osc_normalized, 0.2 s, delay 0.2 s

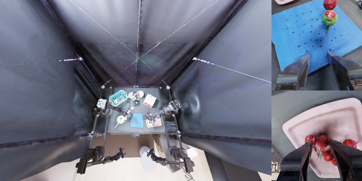R -160 -205 34, -16 -4 -99, 96 -26 -15, 30. L -108 62 32, -37 -73 -58, -89 45 -1, 32. Camera -252 44 1246, 44 -3 -90, 0 -100 3

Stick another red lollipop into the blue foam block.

[0.001, 0.001, -0.002, 0.001, -0.003, -0.008, 0.06, 0.000, 0.000, 0.000, 0.000, 0.000, 0.000, -0.01]
